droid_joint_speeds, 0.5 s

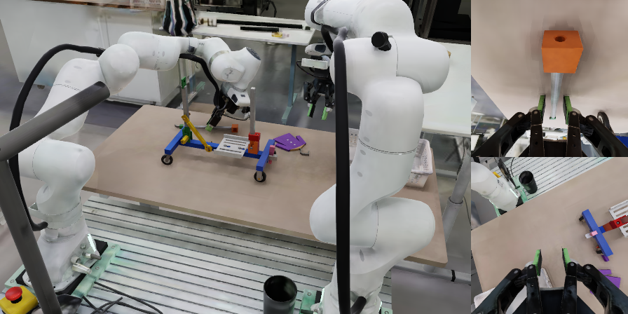R joints 11 5 3 -100 14 76 -142, 423 -239 232, -53 12 -84, 36 93 -10, 37. L joints 2 54 -49 -71 55 84 34, 623 185 17, -10 47 -88, -98 -19 0, 30. Camera -731 -326 829, 80 24 -55, 29 -96 0

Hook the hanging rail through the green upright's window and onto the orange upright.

[0.00, 0.00, 0.00, 0.00, 0.00, 0.00, 0.00, 0.55, 0.01, 0.00, -0.01, 0.00, 0.01, 0.00, 0.00, 1.00]
